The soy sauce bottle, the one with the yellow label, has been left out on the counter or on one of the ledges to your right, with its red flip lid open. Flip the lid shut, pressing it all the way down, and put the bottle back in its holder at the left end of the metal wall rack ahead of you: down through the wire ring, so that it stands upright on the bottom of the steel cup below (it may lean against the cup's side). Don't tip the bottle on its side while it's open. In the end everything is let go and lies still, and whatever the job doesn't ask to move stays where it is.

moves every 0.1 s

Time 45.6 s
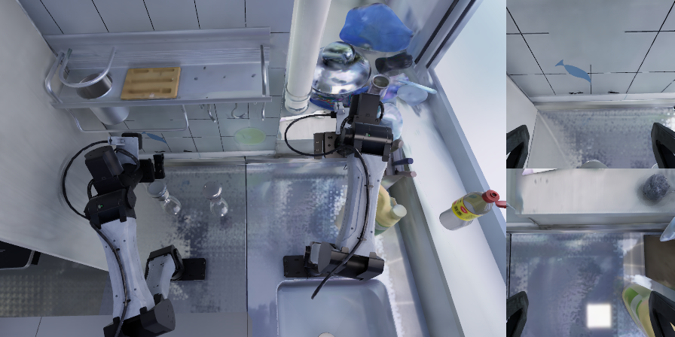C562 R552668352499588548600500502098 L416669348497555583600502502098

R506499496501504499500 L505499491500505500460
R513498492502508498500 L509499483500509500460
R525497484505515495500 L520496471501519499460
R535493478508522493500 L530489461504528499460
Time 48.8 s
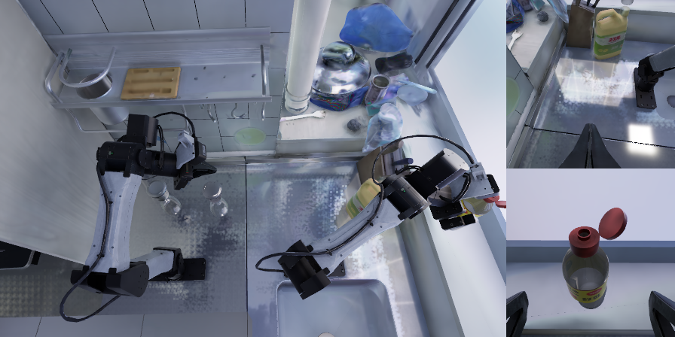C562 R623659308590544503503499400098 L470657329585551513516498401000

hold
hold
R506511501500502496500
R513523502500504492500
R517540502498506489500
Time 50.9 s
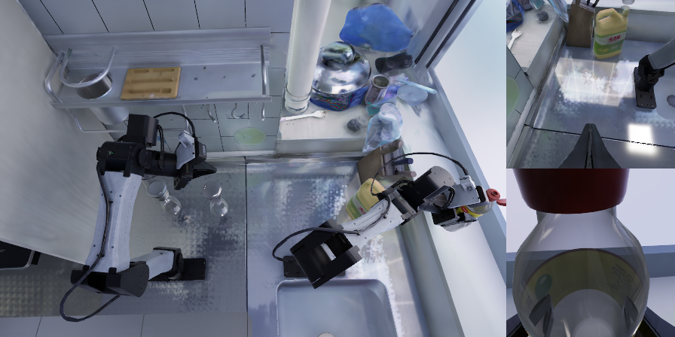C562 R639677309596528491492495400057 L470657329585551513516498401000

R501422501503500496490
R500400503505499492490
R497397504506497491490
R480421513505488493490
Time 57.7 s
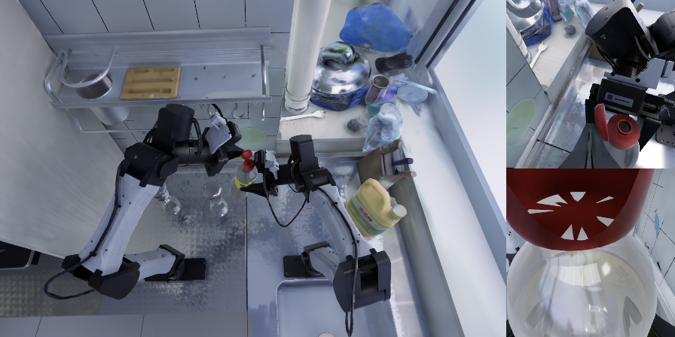C562 R485677332402521498498500600057 L488649338580551530535500406000

R500502501 L506491485
R500502501 L505498484
R500502501 L504500481
R500502501 L502506484
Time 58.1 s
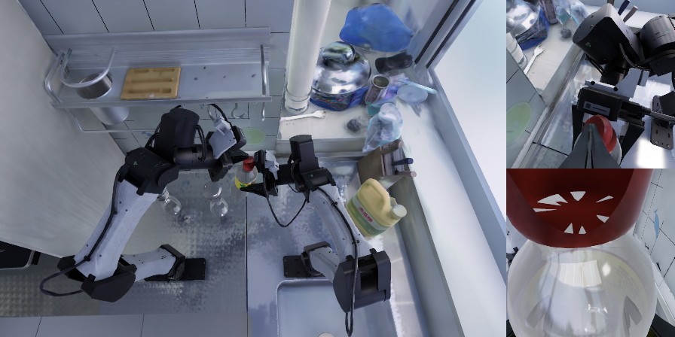C562 R485677332402521498498500600057 L491647334580550531535502406000

R500502501 L500516492
R500502501 L497524496496498501500
L495528498496498502500
L495526498495499503500
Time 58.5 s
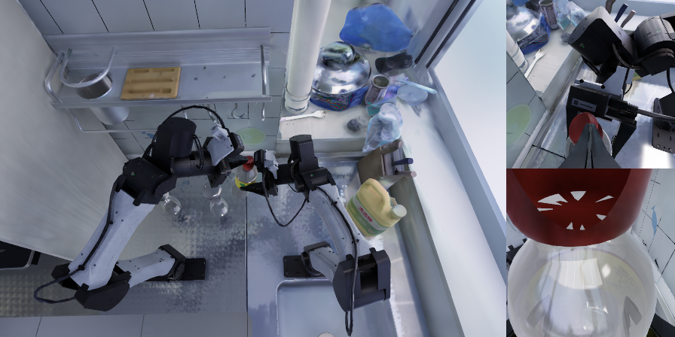C562 R485678333403523499500501600057 L490649331581548533536503407000

R500499497 L497524500494499503500
R500498497 L499519503495499503500
R500498497 L499515503496499502500
R500498497 L501504505496498502540
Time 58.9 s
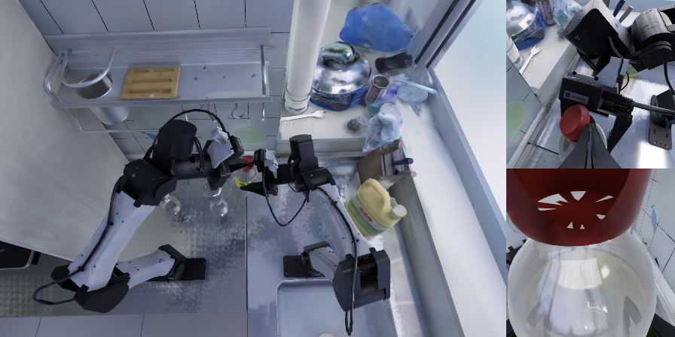C562 R485678333403523500500502600057 L490650331582549531535502406000

R500499497 L503493506497498502540
R500498497501502501490 L502489509502496495535
R499499497501507500490 L500489511507493488513
R500503498498511499490 L495494503509493481506
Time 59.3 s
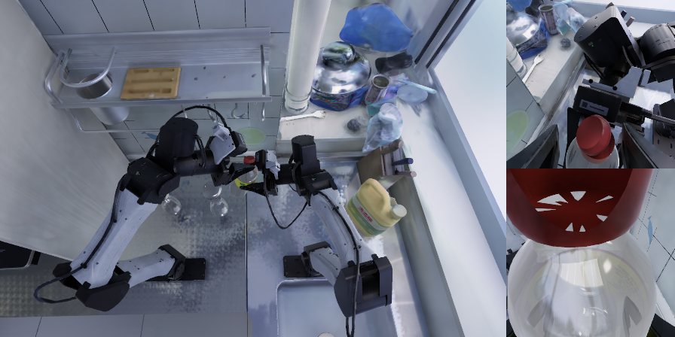C562 R485675331402519502501495600057 L492648333585541534536503407051

R501510502493514497490 L491496496509493477500
R501514507491513496490 L492503496508493475500
R501515509491511496490 L494511499506493475500
R502514509493509497490 L497524502503494477500
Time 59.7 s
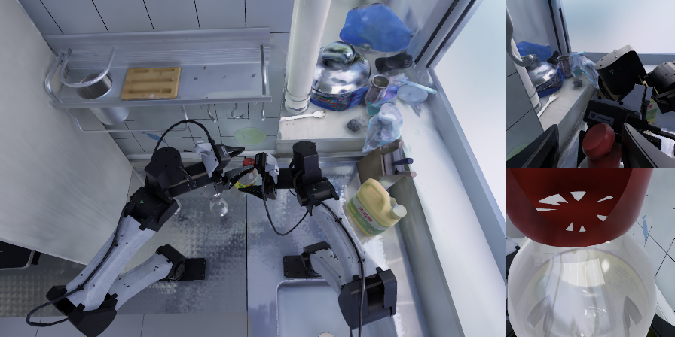C562 R485675331402519507507497600057 L491646332590506543542509410051

R502513508495507497490 L499532505501493479500
R502512507495506497490 L500530505499494484500
R502511507496506497490 L499524506497494488500
R501509506497505497490 L497512506497495493500
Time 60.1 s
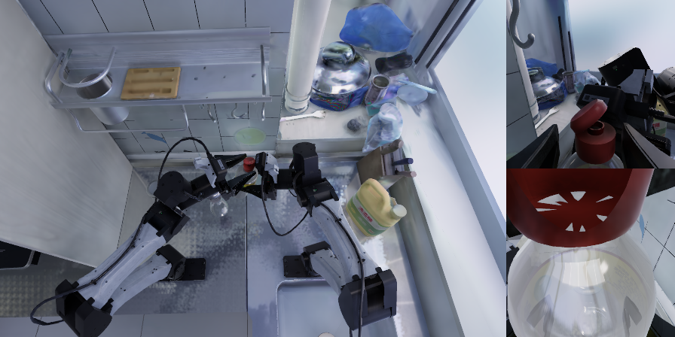C562 R485676331403520510510500600057 L492654332589489545546506411051

R501507504498503498490 L496506504497496496500
R500504503 L497502503498497498500
R500502501 L497501502499497498500
L497501502500497498500
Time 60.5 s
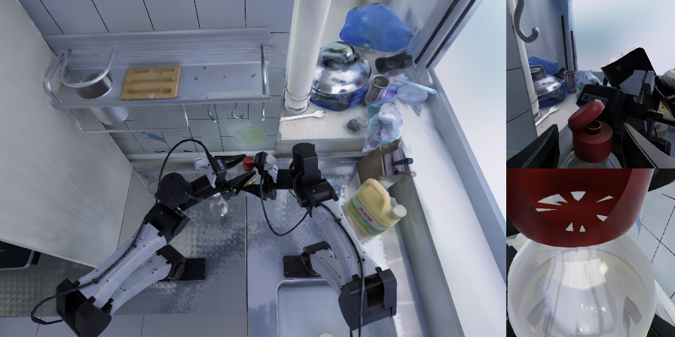C562 R485677333403522512513501599057 L492655333588488546547503412051

L497501502500497498500
L497501501
hold
hold
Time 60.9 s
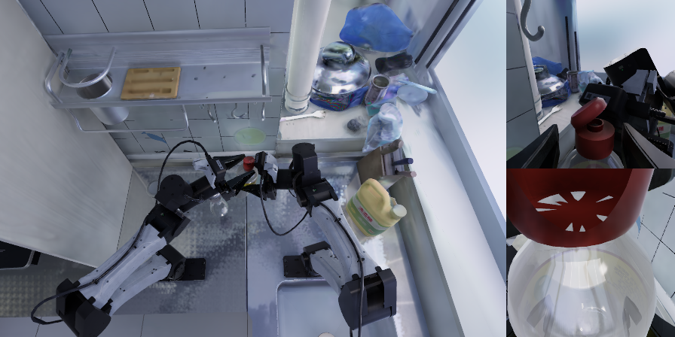C562 R485678333403522512513501599057 L491655333586487549549502413051

hold
hold
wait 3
L495490497498502504500
L489480493497504509500
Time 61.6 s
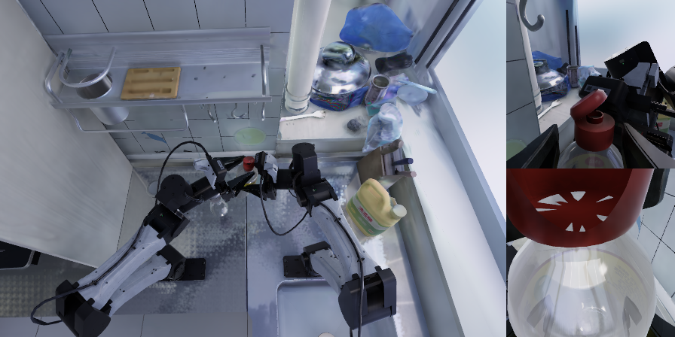C562 R485678333403522512513502599057 L491657333587491549549501413051

L488465492497507513500
L488450491501510515500
L494457492500514519500
L500468496499516523500
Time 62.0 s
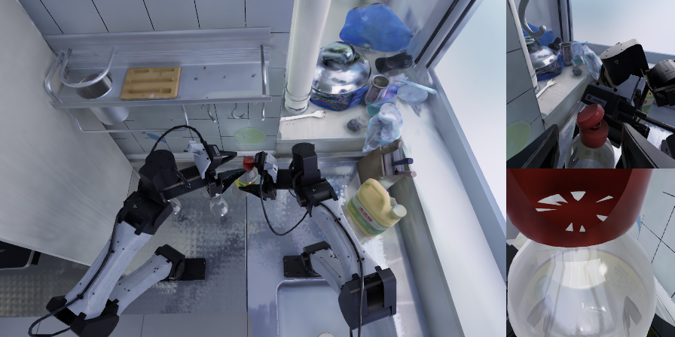C562 R485678333403522512513502599057 L486649331589515544545497411051

L504477500499517524500
L504476501500517523500
L502475503502517522460
L501474504504516520460
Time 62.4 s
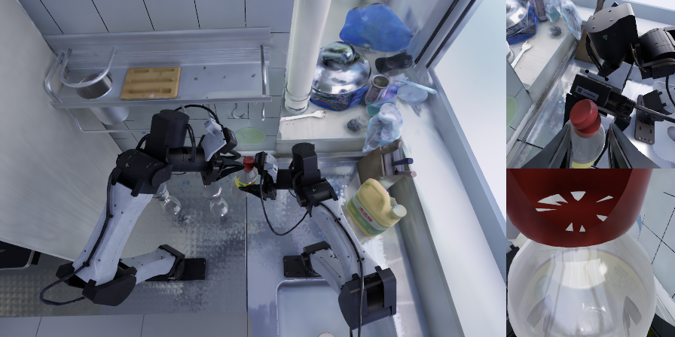C562 R485678333403522512512502599057 L487648331583550524532491406031

L505478507506513513470
L509486509507510508488
L511493507506506505500
L514497504504505503500
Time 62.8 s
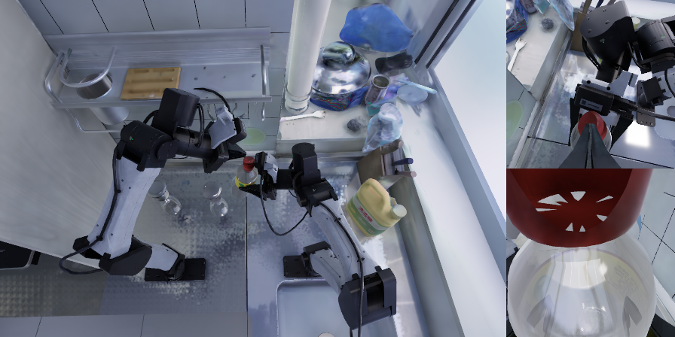C562 R485678332403522512512502599057 L490643333578560516522497403000

L514499503502503502500
L515500504
L510501504
L505502503
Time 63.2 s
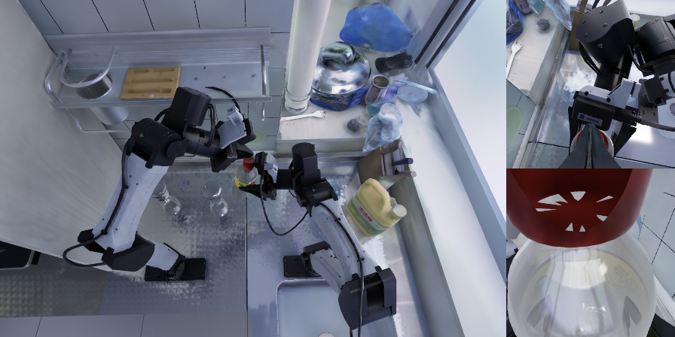C562 R485678332403522512512502599057 L494645334577561515520499402000

L502506501
L500509498
L499508494
L498506492
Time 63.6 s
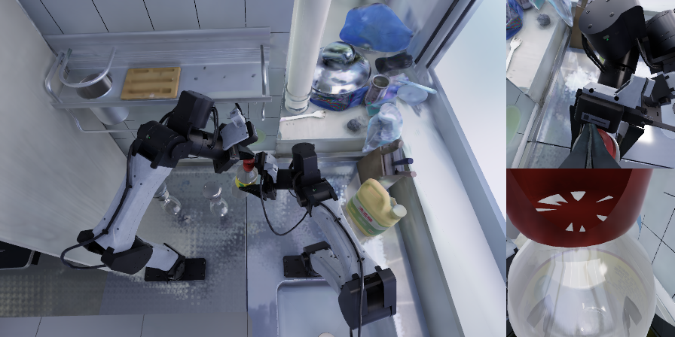C562 R485678332403522512512502599057 L494649335577562516521499402000

L498506490
L499509490
L496515490
L494521491496502502500
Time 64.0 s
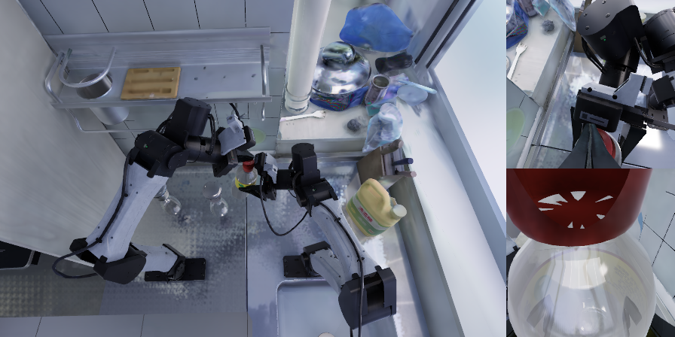C562 R485678332403523511511501599057 L493650334578559519522503402000

R501498501 L495519491495502502500
R501498501 L498515495495502502500
R501497501 L498510497496501502500
R501497501 L498510497496501502500
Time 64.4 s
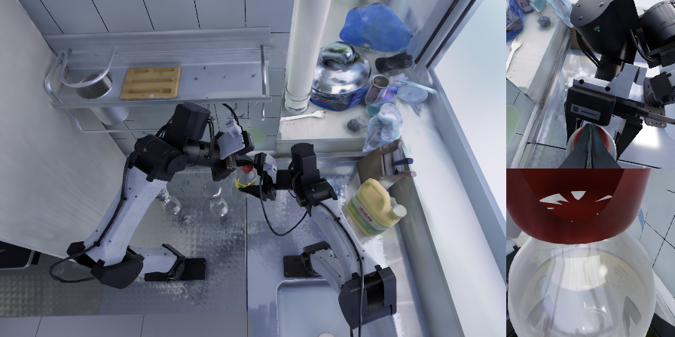C562 R485679332403523511511502599057 L493652333578559518521502402000

R501497501 L496509497496501502500
R501498500 L493508496496501502500
R500498500 L492508496496501502500
R500498500 L490506496497501502500
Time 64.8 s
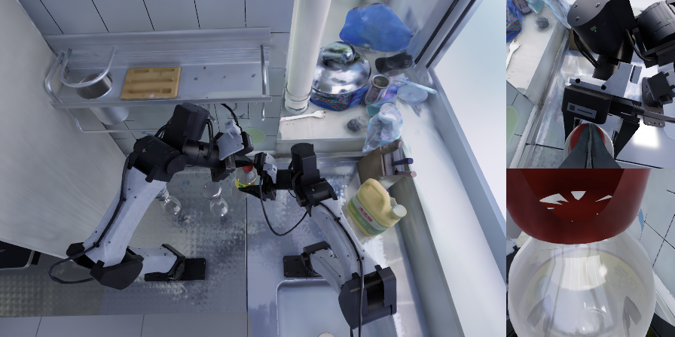C562 R485678332403523511512502599057 L492651332579559517520502402000

L491507497497501502500
L493507499497500502500
L497497501497500502500
L499486502497499502500
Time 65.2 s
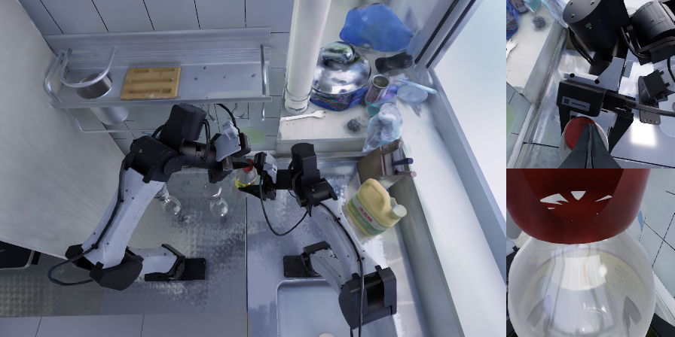C562 R485678332403522511512502599057 L491651330579560515519500402000

L499485504501497496540
L500487507505494488540
R500504500 L497491504507491481534
R500504501 L492491498506490476512
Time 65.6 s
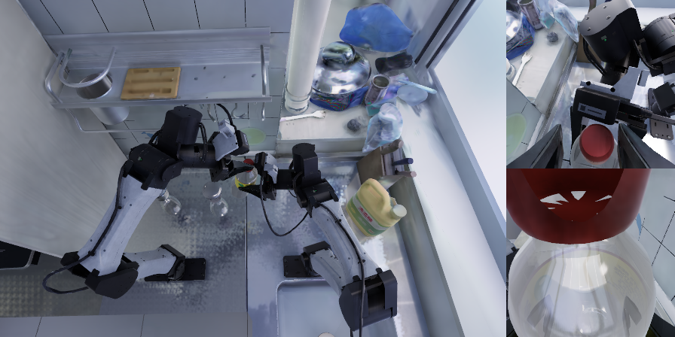C562 R485677332403521512512500599057 L492648333585547525525507403047

R500504501 L491492494505490474506
R500504501 L492495494503491473500
R500503500 L495506497501491474500
R500502500 L498517500499490474500
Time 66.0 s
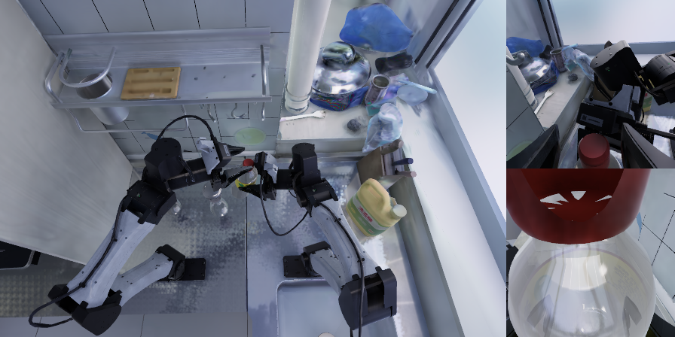C562 R485678332403522512512502599057 L491646332592512538536513408050

L500524503498490477500
L501527506497490478500
L500520508497491483500
L499516508496492488500
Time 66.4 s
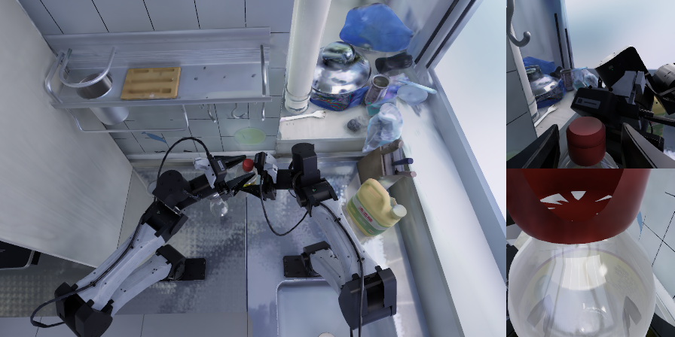C562 R485678332403522511512502599057 L492654332590491543544508410050

L498505507497494493500
L498499505498496496500
L498495503499497497500
L499494501
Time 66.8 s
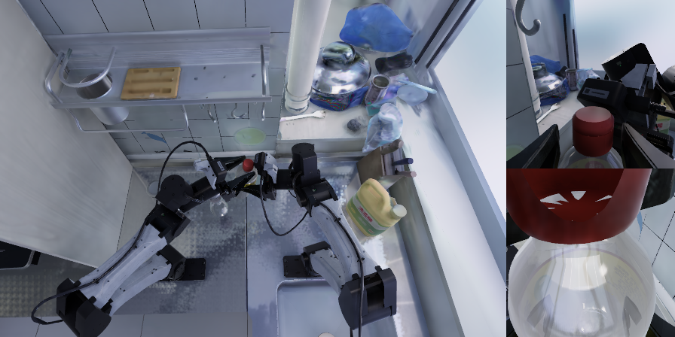C562 R485678332403522511512502599057 L492657333587488547548503412050

L499495501
L498494501
L499495500
L499496500
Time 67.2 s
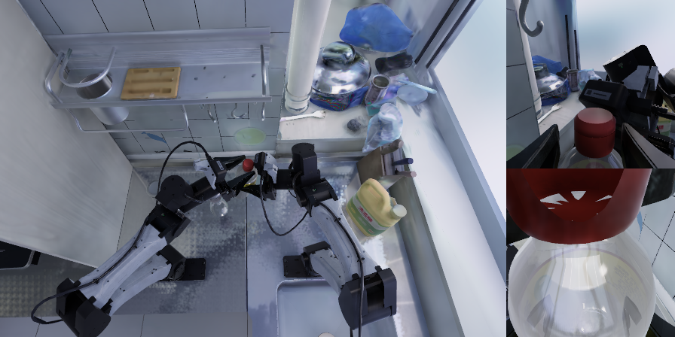C562 R485678332403522511512501599057 L491656333587488549549502413050

L499496500
L500497499
L500497499
L500497500
L500497500
L500498500
L500498500
L500498500
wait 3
L500498500
hold
L502498499500502502493
L505498499500504504493
L506499500501505505500
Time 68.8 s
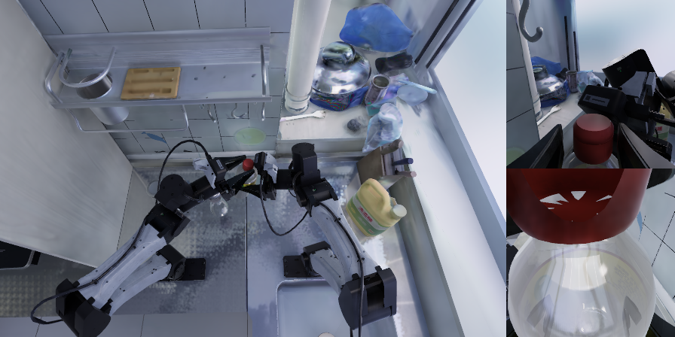C562 R485678332403522511512501599057 L492654333587488547548502412044

L507500499501505506500
L505503499501504505500
L502502500501502503500
L501503501
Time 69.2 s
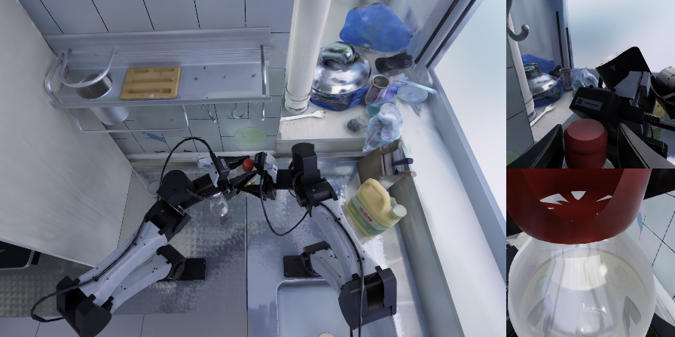C562 R485678332403522511512501599057 L494655332589491544544504410044

L500502501
L500502501
L500502502
L499502502
L499501502
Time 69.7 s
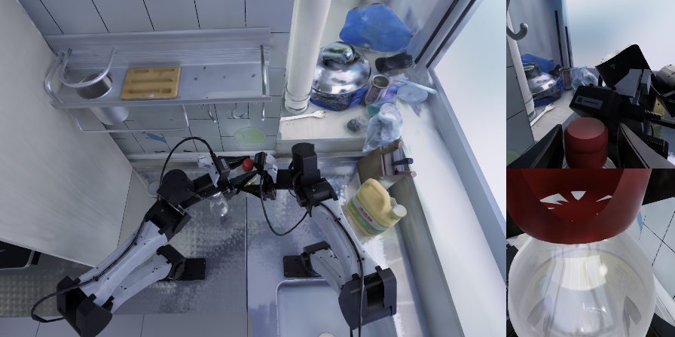C562 R485678332403522511512501599057 L494655333590492544544504410044

hold
hold
hold
hold
hold
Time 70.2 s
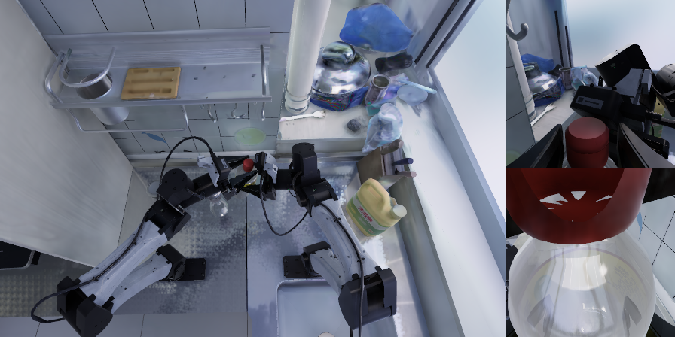C562 R485678332403522511512501599057 L494655333590492543544505410044

L500500500500500500460
L500500500500500500460
L501501499500500500473
L501500499500500500473
L501501499499500500473
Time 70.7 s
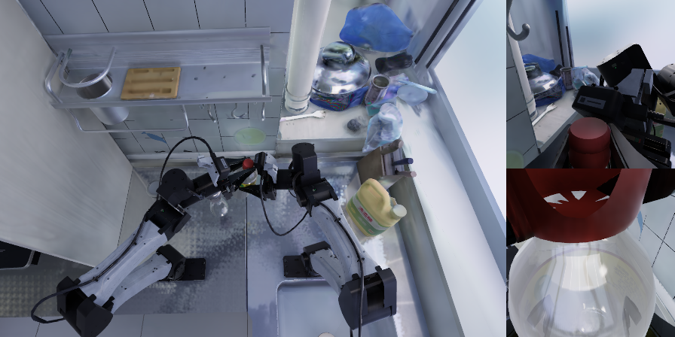C562 R485678332403522511512502599057 L493655333589492544544505411028

R500500500500500500540
R500500500500500500540
R500500500500500500533
hold
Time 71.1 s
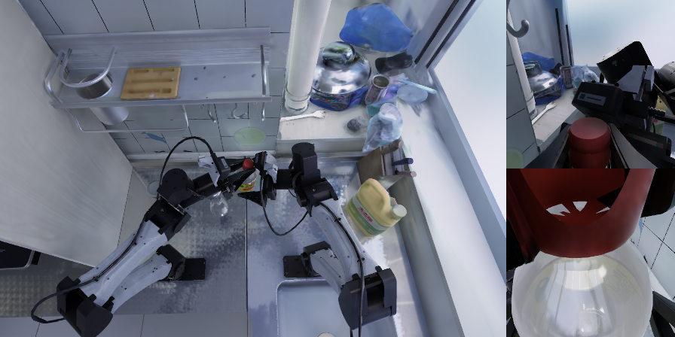C562 R485678332403522511512501599097 L493656333590493544544505410028

R512501498 L489493494
R524501497 L479488488
R540499493 L462473485502495498490
R549494489508497502500 L450460485504489495490
